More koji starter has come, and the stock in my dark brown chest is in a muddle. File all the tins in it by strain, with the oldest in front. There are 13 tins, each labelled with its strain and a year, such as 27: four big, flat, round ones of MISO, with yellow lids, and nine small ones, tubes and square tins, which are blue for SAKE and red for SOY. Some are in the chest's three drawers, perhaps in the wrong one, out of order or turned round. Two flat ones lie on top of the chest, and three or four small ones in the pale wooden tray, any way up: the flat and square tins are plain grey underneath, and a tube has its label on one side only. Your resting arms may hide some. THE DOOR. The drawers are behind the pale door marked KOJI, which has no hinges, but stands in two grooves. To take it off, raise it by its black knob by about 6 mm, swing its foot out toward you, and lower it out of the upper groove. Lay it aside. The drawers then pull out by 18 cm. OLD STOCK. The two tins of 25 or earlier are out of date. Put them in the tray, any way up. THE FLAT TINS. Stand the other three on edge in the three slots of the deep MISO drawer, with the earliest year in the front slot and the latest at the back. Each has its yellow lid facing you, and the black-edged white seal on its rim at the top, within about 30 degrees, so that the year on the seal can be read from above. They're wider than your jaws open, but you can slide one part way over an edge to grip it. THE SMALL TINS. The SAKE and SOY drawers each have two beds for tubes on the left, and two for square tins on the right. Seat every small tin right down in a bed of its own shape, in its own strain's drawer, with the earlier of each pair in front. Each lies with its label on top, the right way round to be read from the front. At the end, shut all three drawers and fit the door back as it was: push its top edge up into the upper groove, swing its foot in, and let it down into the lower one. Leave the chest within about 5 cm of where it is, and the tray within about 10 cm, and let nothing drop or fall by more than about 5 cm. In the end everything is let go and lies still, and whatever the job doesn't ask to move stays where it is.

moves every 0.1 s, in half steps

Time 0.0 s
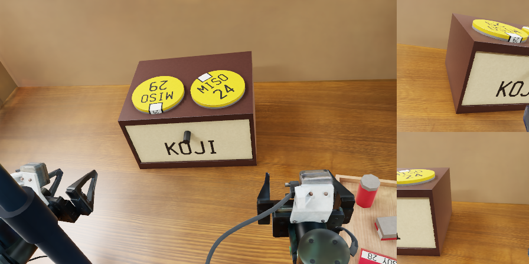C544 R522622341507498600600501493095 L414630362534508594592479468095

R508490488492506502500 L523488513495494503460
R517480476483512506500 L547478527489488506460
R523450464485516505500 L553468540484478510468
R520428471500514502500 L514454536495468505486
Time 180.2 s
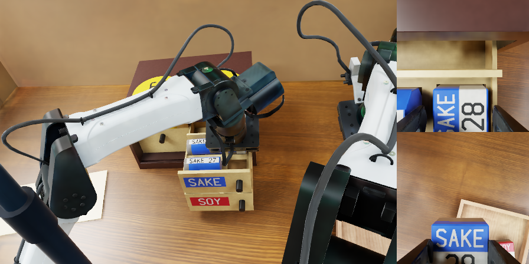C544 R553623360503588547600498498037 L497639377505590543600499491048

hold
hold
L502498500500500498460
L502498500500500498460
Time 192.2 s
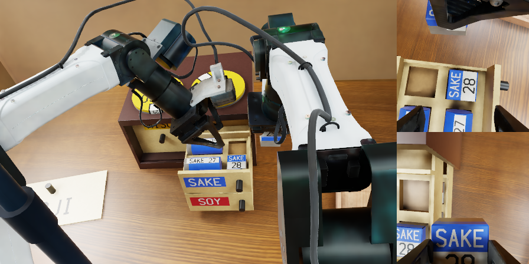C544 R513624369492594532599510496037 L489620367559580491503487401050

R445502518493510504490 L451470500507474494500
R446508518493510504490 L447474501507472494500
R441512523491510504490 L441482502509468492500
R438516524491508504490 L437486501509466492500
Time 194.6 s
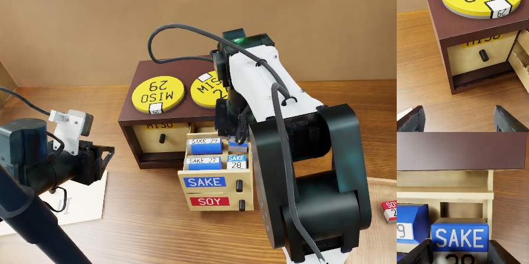C544 R499633375490596526599513490037 L427624372533551580593500462050

L467502501505482495500
L469502500505484497500
L469502500505484497500
L471502500505484497500
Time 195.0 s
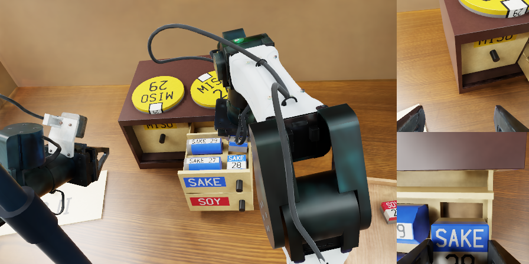C544 R499633375490596526599513490037 L424625372528550582595499468050

L478500501505488497500
L484498499503490497500
L487498499503494497500
L489498498503494497500
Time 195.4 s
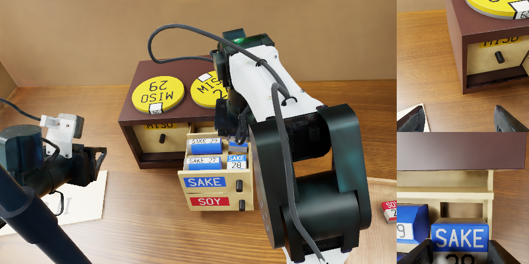C544 R499633375490596526599513490037 L423625372526549583595499470050

L489498498502494500500
L491500498
L492500500
L496502499
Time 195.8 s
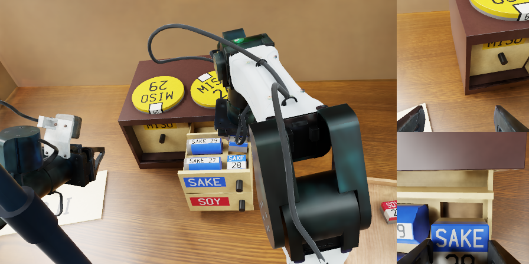C544 R499633375490596526599513490037 L422625372525548584596499472050

hold
hold
hold
hold
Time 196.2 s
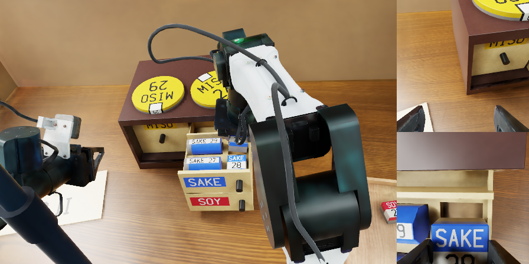C544 R499633375490596526599513490037 L421625372524548584596499473050

hold
R499504504
R497508507
R497512507
R497514507
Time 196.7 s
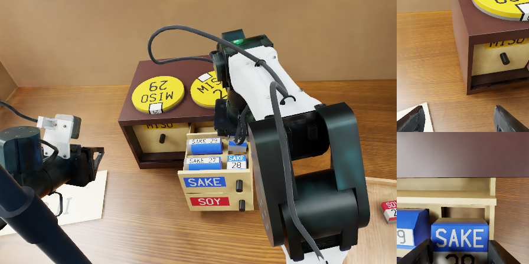C544 R499634376489596526599514490037 L421625372524548585596499473050

R498514509
R500512508
R499508504
R500504502
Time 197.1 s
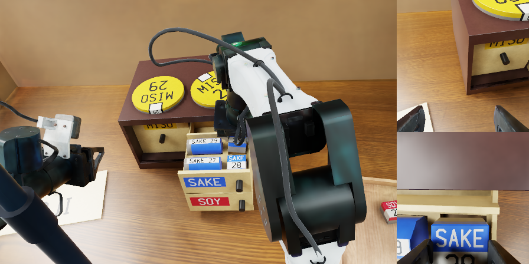C544 R498636377489596526599514490037 L421625372524548585596499473050

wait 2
R504504501
R506506501
R507506503
R507504503
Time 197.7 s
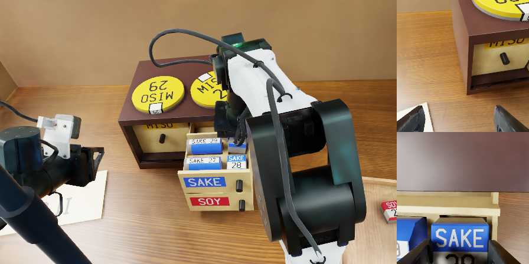C544 R498637377489596526599514490037 L421625372524548585596499473050

R507508505498502500490
R507514505496502501490
R507512503
R503504503
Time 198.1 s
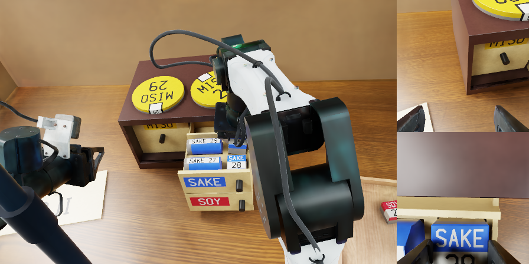C544 R498638378490596525599513490037 L421625372524548585596499473050

R502500502
R503500503
R503500503
R503500503
R503500503
R503500503
R503500503
R503500503
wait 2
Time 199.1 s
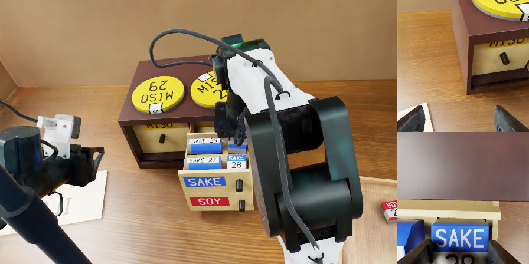C544 R498638378490596524599513489037 L421625372524548584596499473050

hold
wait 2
R500500500502500500517
R500500500502500500517
R500500500502500500515
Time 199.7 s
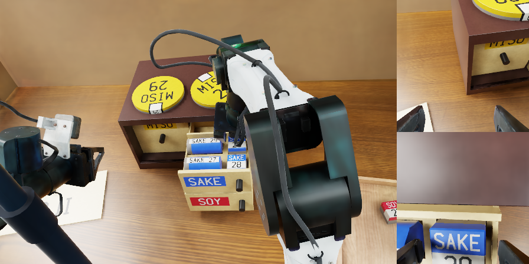C544 R498638378490597524599513489053 L421625372524548584596499473050

R500494500
R500494498
R500494498
R501480496506500501500
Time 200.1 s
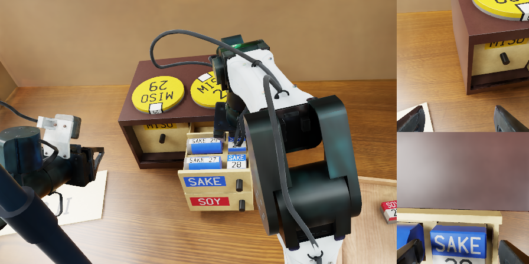C544 R498638378490597524599513489053 L421625372524548584596499473050

R501466494509500502500
R500438480506500501500
R497410466504500499500
R484406454517500494500
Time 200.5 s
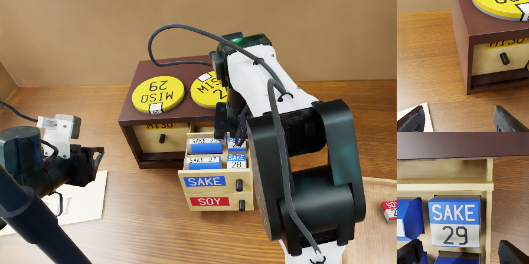C544 R499634373491597521599512489053 L421625372524548584596499473050

R474410454537502492500
R475436458531500491500
R481464447528504486500
R482486445533506483500
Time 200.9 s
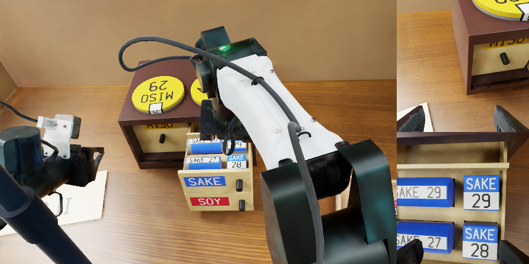C544 R493625367493592539599511493053 L421625372524548584596499473050

R477488431535508480500
R487476437537510482500
R496476454533512483500
R507486474521512485500
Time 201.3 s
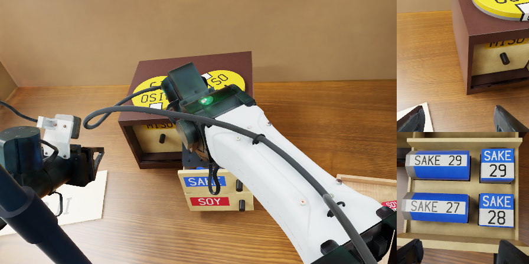C544 R487623356499585553600505494053 L421625372524548584596499473050

R508488480518512488500
R504488483518510490500
R501486477518506490500
R504482481519506492500
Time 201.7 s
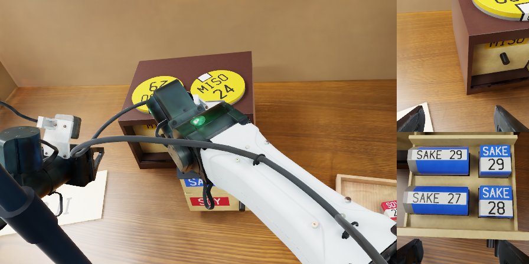C544 R486623353503581559600501493053 L421625372524548584596499473050

R505484485517506492500
R505486487515506493500
R503486485515506493500
R503488485515506493500
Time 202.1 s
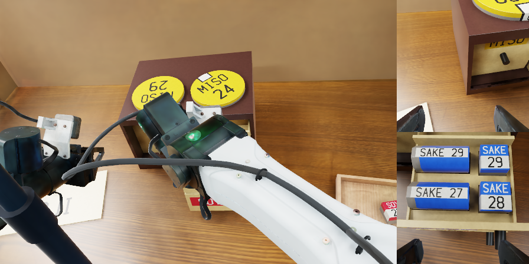C544 R485622350506577563600499492053 L421625372524548584596499473050

R504486491513506495500
R509488496510506498500
R510488500508504498500
R508490498508504498500
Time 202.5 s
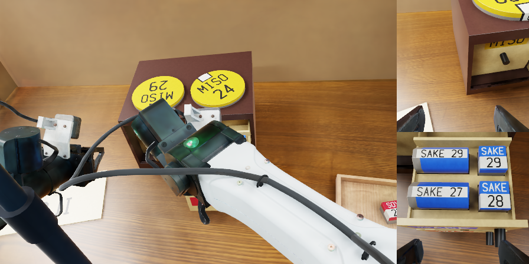C544 R485622350507576565600499491053 L421625372524548584596499473050

R508490498505502497500
R508492498505502497500
R506492499
R504496499
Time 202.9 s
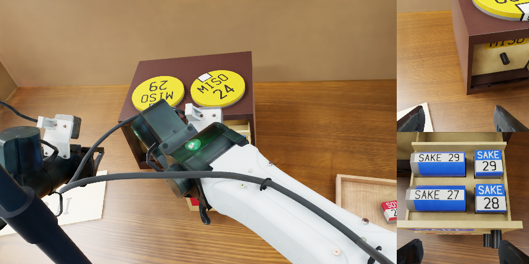C544 R486621350508574567599498490053 L421625372524548584596499473050

hold
hold
hold
hold
R479520490509502512509
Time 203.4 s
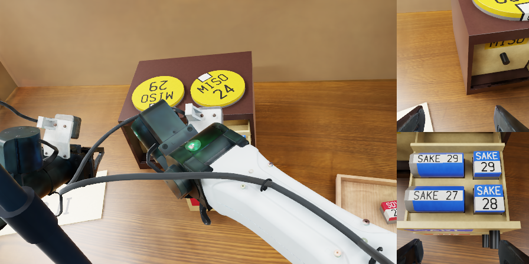C544 R485621350508573568599499490055 L421625372524548584596499473050

R461538482518506525509
R462556473520510535505
R471562478520514539500
R484564483520516539500
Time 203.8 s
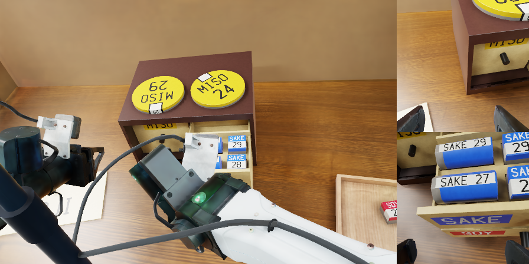C544 R478628347497564576598516491062 L421625372524548584596499473050

R492566483520516539500
R503568487518514537500
R512570491518512537500
R522570495516510537500
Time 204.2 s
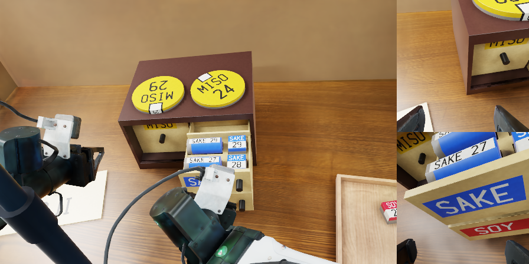C544 R476640346486548587589545490062 L421625372524548584596499473050

R530572498514508536500
R534566513511504530500
R536566527505502523500
R522556536496496509500
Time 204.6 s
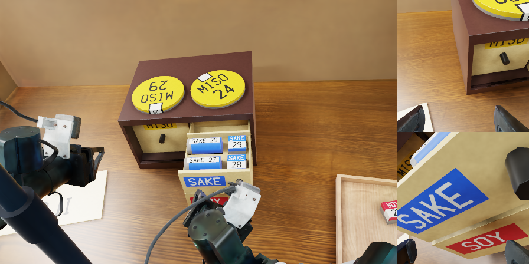C544 R482647349484533593576564491062 L421625372524548584596499473050

R508544539491492498500
R498522558501494496500
R494508577509502494500
R491504575511504494500
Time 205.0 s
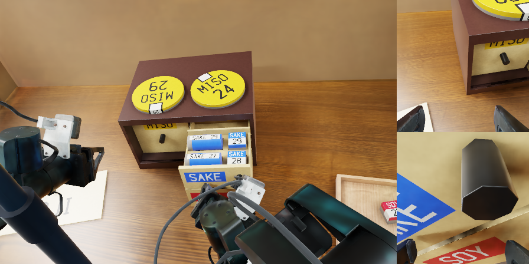C544 R484651357486531594576564490062 L421625372524548584596499473050

R495498583515508493500
R501494592521512493500
R504494595521516492500
R505494599521516492500
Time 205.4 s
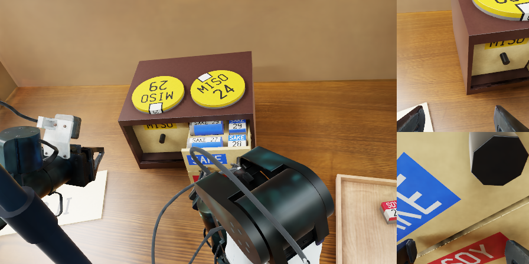C544 R484652369493522597576565491062 L421625372524548584596499473050

R507492601521516492500
R508494596521516493500
R507492592519514494500
R508494584517514492500
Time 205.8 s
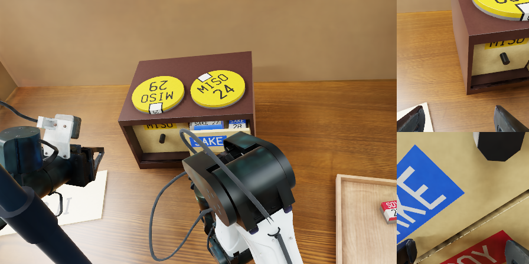C544 R485651383502512599576565491062 L421625372524548584596499473050

R508494576515512493500
R507494562513508493500
R508494556509504494500
R506494550507502494500
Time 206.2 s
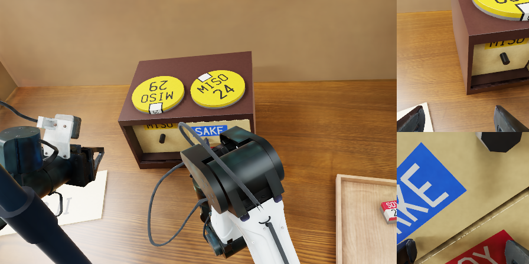C544 R486651390507507600576564491062 L421625372524548584596499473050

R506494548505502495500
R506498538
R506498536
R506500536
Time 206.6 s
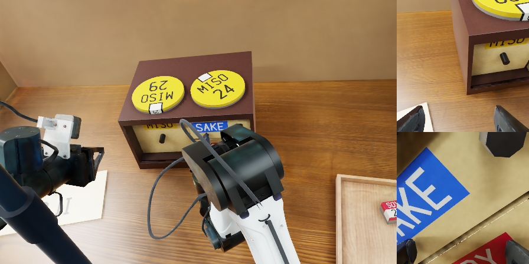C544 R486651393508505600576564490062 L421625372524548584596499473050

R504500540
R507500541
R506500538
R505500532
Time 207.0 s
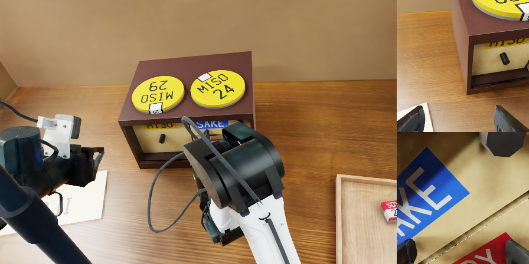C544 R486651396509505599576564490062 L421625372524548584596499473050

R505500525
R505500525
R505500523
R505500523
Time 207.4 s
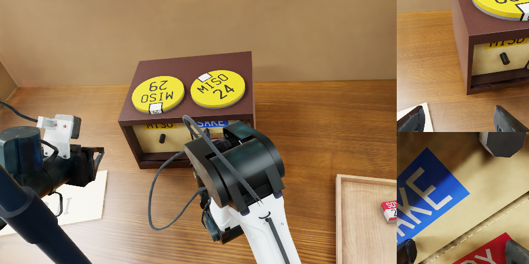C544 R486651397508505600576564491062 L421625372524548584596499473050

R504500518
R502502510
R501502504
hold
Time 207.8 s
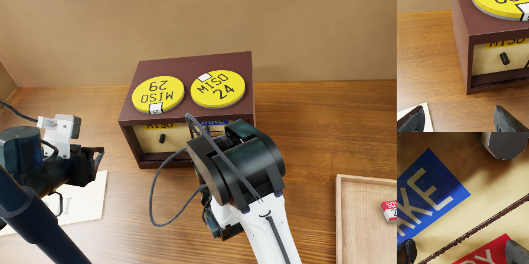C544 R487651398508505600577563491062 L421625372524548584596499473050

R501502504
hold
hold
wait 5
R499500474496496501526
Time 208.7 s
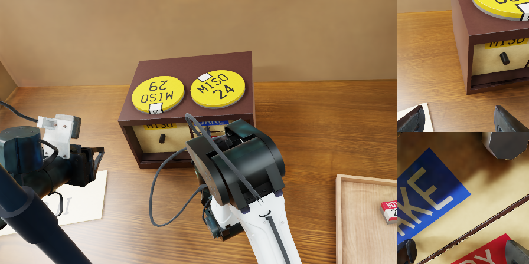C544 R486650398507504600577563492069 L421625372524548584596499473050

R496498444490492502526
R496498415484488503512
R492484424489490506500
R489446427485486499500
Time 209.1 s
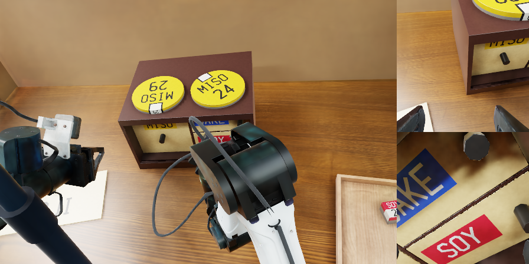C544 R489652390505514599580559487088 L421625372524548584596499473050

R483426418477480489500
R485382428482478481500
R485366450488476474500
R487382470487476468500
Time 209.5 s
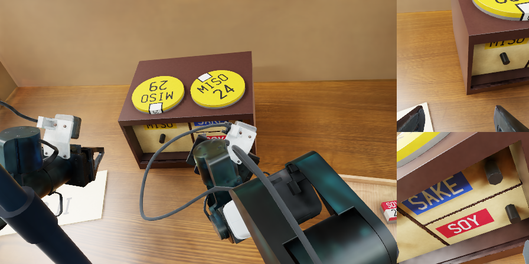C544 R489638380500533594588545484088 L421625372524548584596499473050

R487380488491474467500
R488386502489472466500
R496396511489472466500
R499408523487470466500
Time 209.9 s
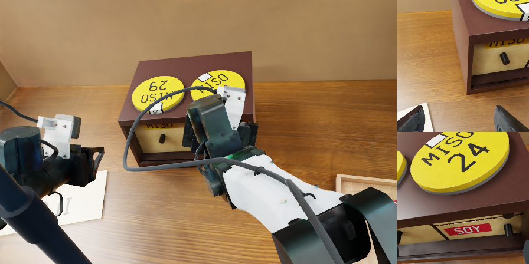C544 R490624381496546588597524491088 L421625372524548584596499473050

R498418529485468466500
R497434542485466468500
R496458548484464471500
R491482537485470479500
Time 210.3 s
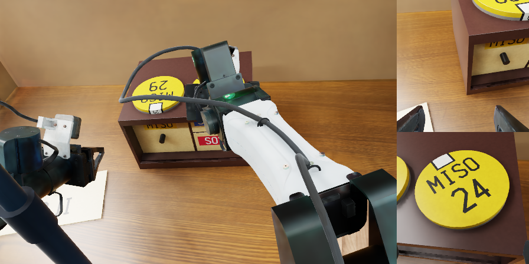C544 R493613388494557582600508502088 L421625372524548584596499473050

R488490531490474484500
R487494527492478490500
R491500524492482491500
R492502520492484493500
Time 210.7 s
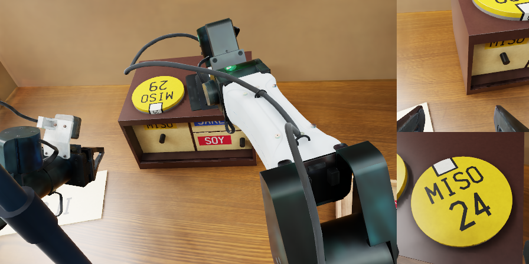C544 R493612394490562578599501511088 L421625372524548584596499473050

R491502514495486495500
R491500514495488495500
R492500512495490495500
R493500514495490497500
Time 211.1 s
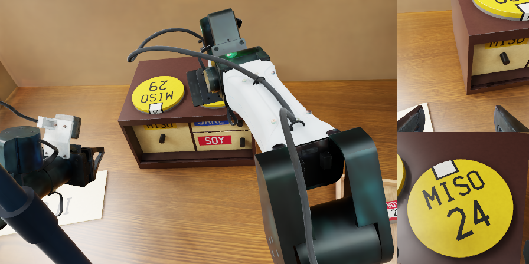C544 R493612397489565575599498516088 L421625372524548584596499473050

R492500512495492497500
R491502506498494498500
R490502500
R491502496
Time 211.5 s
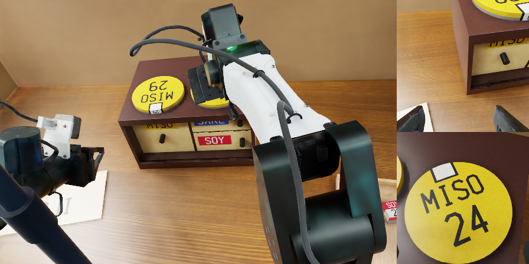C544 R494612398488566574598497518088 L421625372524548584596499473050

R491502496
R491502496
R491502496
R491502496
R493502495
R493502497
R497502497
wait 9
R494504528
R487506556504500501500
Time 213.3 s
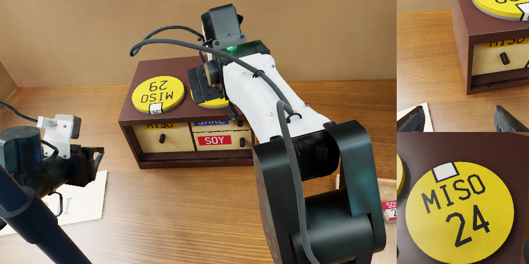C544 R493613400488566574598497519088 L421625372524548584596499473050

R482506579
R480504590506500501500
R477494595509500502500
R477490593511500502500
